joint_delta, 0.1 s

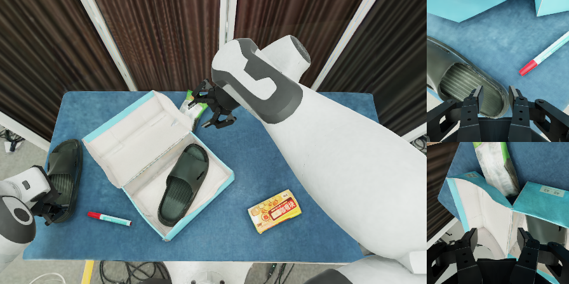R joints 12 28 5 -102 49 124 -24, 599 68 195, -12 65 -75, -60 -65 -47, 55. L joints 31 -8 -1 -163 -23 161 54, 334 444 114, 17 -4 -99, -73 -68 -9, 36. Camera 256 -8 868, 36 4 -93, 9 -100 -1

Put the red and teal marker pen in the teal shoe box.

R500500500500500500500501 L443495542504475387802499
